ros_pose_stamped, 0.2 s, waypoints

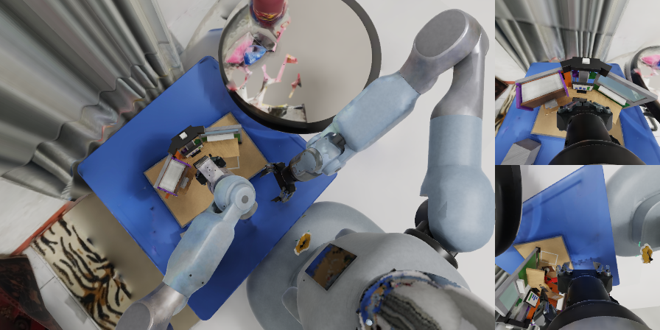R 299 -74 111, 19 45 -87, -93 38 0, 76. L 502 2 131, 56 -6 -82, -8 -100 2, 0. Camera 267 52 1304, 10 -11 -99, -73 -69 0
right_pose: {position: {x: 0.2989, y: -0.0737, z: 0.1110}, orientation: {x: -0.540, y: 0.803, z: 0.140, w: 0.210}}
right_gripper: {position: 0.0761}
left_pose: {position: {x: 0.5020, y: 0.0020, z: 0.1307}, orientation: {x: 0.955, y: -0.035, z: 0.295, w: 0.021}}
left_gripper: {position: 0.0000}

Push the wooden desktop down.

right_pose: {position: {x: 0.2991, y: -0.0740, z: 0.1111}, orientation: {x: -0.539, y: 0.803, z: 0.140, w: 0.210}}
right_gripper: {position: 0.0773}
left_pose: {position: {x: 0.5007, y: 0.0029, z: 0.1196}, orientation: {x: 0.956, y: -0.034, z: 0.292, w: 0.019}}
